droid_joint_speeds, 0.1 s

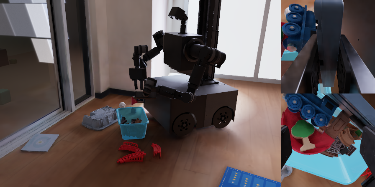R joints 155 -102 26 80 62 -105 59, 332 -62 320, -3 16 -99, -38 91 16, 57. L joints -110 -88 138 -85 -70 67 70, 305 -7 255, -26 -84 -48, -95 31 -3, 11. Camera 944 1683 950, -32 -88 -34, -94 34 0

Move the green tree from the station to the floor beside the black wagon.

[0.01, 0.04, 0.12, -0.33, 0.07, 0.06, 0.85, 0.33, 0.00, 0.00, 0.00, 0.00, 0.00, 0.00, 0.00, 1.00]
